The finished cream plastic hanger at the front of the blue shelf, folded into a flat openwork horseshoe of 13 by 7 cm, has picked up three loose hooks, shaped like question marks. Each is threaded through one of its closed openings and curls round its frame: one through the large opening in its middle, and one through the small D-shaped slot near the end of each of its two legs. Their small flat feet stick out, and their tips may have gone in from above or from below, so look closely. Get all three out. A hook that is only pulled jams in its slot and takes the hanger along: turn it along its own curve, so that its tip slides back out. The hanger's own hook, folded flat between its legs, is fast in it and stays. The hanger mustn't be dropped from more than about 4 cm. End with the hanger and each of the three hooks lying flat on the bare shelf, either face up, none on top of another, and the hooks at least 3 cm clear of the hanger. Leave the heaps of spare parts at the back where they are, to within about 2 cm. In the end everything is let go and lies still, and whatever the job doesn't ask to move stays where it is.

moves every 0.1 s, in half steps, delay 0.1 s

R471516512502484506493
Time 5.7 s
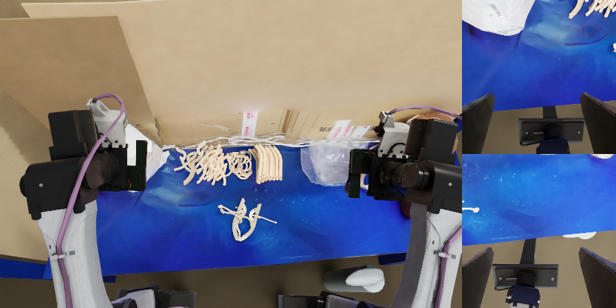C565 R584660304500590543600501497087 L447656309502586551600500496087

R441532524505468512493
R402556535505450516483
R376568538509438517487
R361574523511434519480
R358572507511432519487
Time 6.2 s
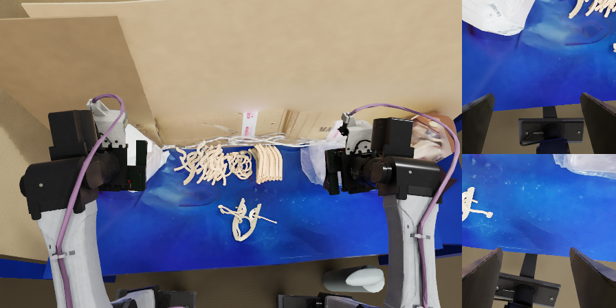C565 R570673312484589542598508521065 L447656309502586551600500496087

R357568484511432521480
R356566472513432521487
R360568451511432521480
R366566439511432521487
R379580428505438520483
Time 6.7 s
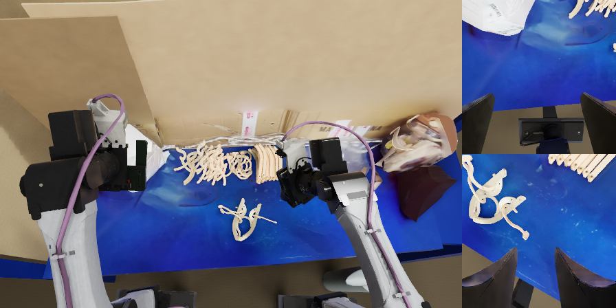C565 R542693310457584533578515561034 L447656309502586551600500496087

R389592425501444516490
R414592436499458512494
R432586448499470510500
R452560479503482508500
R466540494507490508500
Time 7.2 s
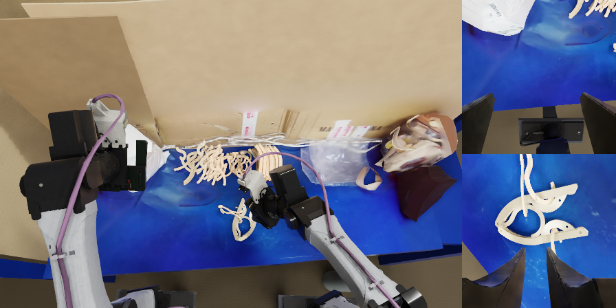C565 R523713299443580520554518582021 L447656309502586551600500496087

R476514504507494508500
R486502497502496506500
R492500495
R492498495
R492498495
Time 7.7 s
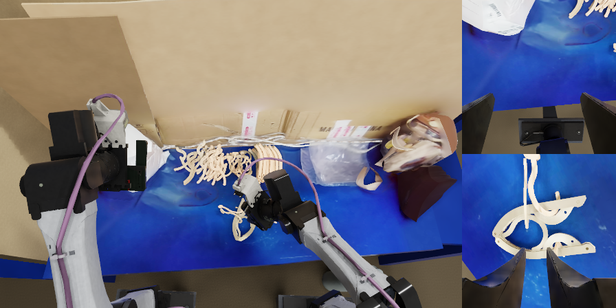C565 R521717299441578522552516584021 L447656309502586551600500496087

R490498497
R490496497
R490496497
R492498497
R490498495
R490496495
R492498495
R492498497
R486506495498500502500
R482512495498502498500
R474522494
R470528494496502500500
R470530498496500502500
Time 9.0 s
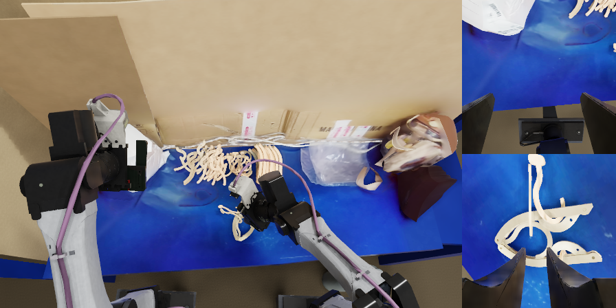C565 R518719299441578521552516584021 L447656309502586551600500496087

R474528498
R478520499498500502500
R482514501
R488508499
R494504498
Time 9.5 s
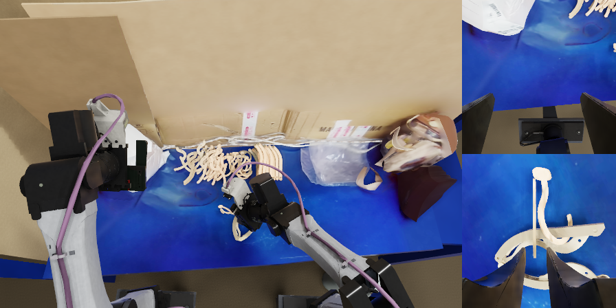C565 R513723300441578521551517584021 L447656309502586551600500496087

R496502498
R496500498
R496500498
R496500498
R496500498
R496500498
R496500498
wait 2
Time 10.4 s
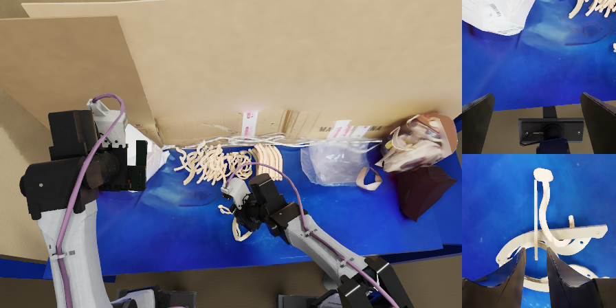C565 R513723300440578520551517584021 L447656309502586551600500496087

hold
hold
R500500500500498502480
R500502500500498500480
R500500500500498500493
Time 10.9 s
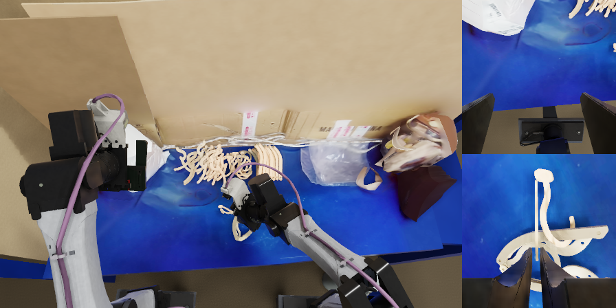C565 R513723300440578521551517584005 L447656309502586551600500496087

hold
hold
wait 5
R499486514510488493499
R498474528519476487499
R500470530520466477499
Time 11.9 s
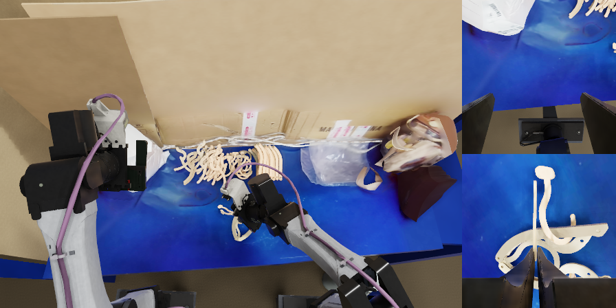C565 R513724299441579519549516586002 L447656309502586551600500496087

R500468532520462471499
R498466524518460469499
R497468520516460467499
R489466509512460467499
R482464503508462469499
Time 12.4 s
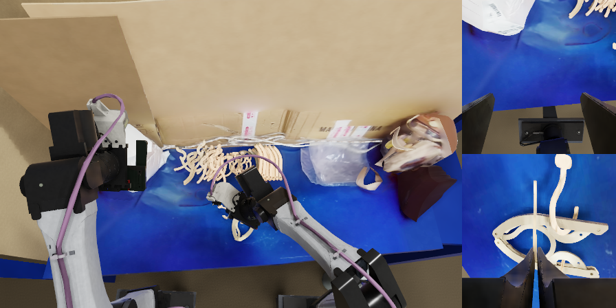C565 R515720298457590505529508595002 L447656309502586551600500496087

R482454505509472479499
R487446511509482489499
R491434517512492497499
R491428517512500503499
R491428517512502505499
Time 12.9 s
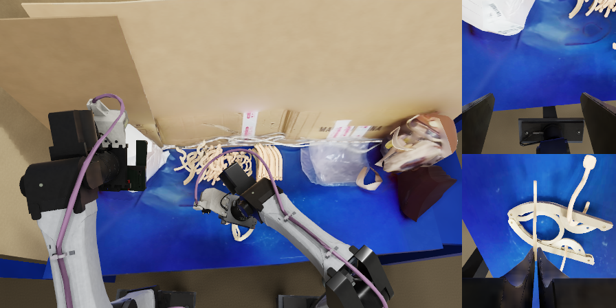C565 R514713295469595497514508599002 L447656309502586551600500496087

R491426515512502505499
R491432515512502505499
R491440515510502505499
R497470508506502502499
R500496502504502500499
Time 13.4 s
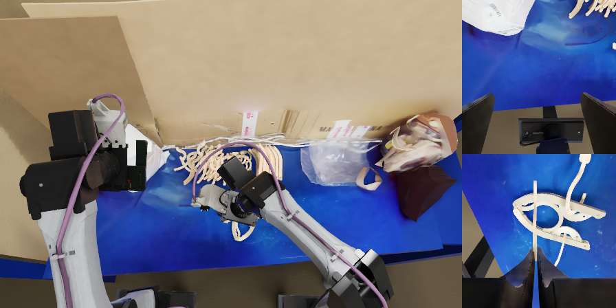C565 R514707295471596496514508599002 L447656309502586551600500496087

hold
hold
hold
hold
R502496502
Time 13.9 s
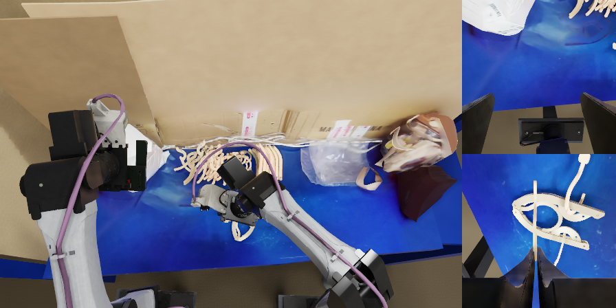C565 R514707295471596497514508599002 L447656309502586551600500496087

R500494502
R500494500
R500492500
R500492500
R500492500
R500492500
R500492500
R500492500
R537482508506510496499 L501520510497512512500
R575470515509518491499 L501538520492522525500
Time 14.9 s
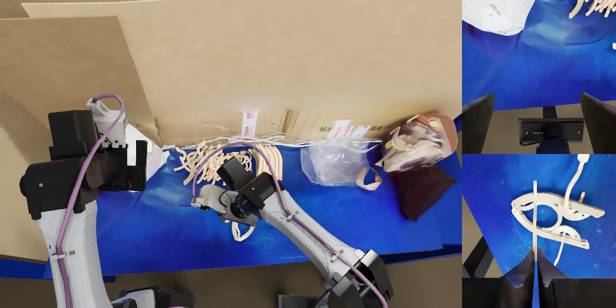C565 R515707295472596498515507599002 L447656309502586550600500496087

R623472516507538478499 L518554531492536533489
R656480520502556468499 L531560540494544534489
R667490509497570458499 L543564539496550536486
R670494497495578452499 L551560537501552538492
R661492485495584448499 L556558528503554538488
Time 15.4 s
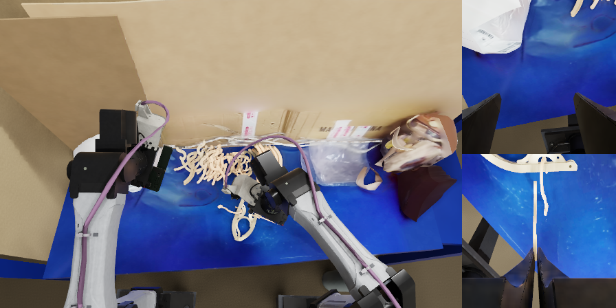C565 R539702296488599504544502590002 L455668317500588547594516469072

R655490480496588444499 L560554522505554538492
R637488479498590444499 L561550514506554536488
R621486480502592442499 L563544510508554536492
R599486485508592441499 L562542502510552535488
R582488495514594441499 L562538496513552537492
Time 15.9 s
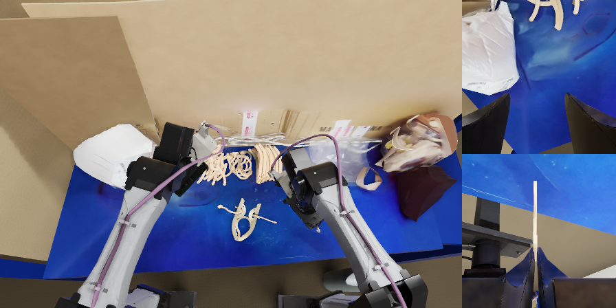C565 R566699290522597497583483554002 L471683321501587548570534437053

R559496506520590439499 L559540486515552539487
R543502515526588436499 L561540480515554541491
R526510530536582433499 L558546468515554543486
R517518541543578431499 L559548460517556545490
R506534554552568432499 L553562448515556547487
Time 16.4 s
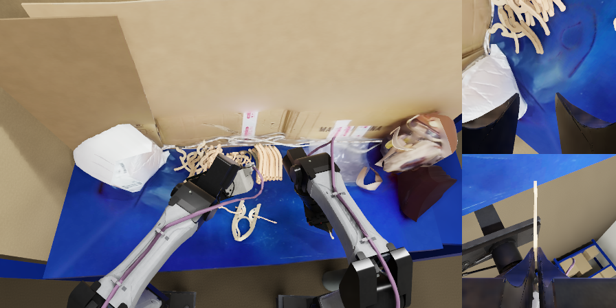C565 R574700288552584483585448504002 L488697316500585553531550419033

R498546560556558434499 L550574443513558549492
R501564546546544441499 L539578447513550541495
R504578532534532446499 L531580454510544533500
R507582522525520458499 L516574473508530524500
R509584513516512467499 L505570486505520518500
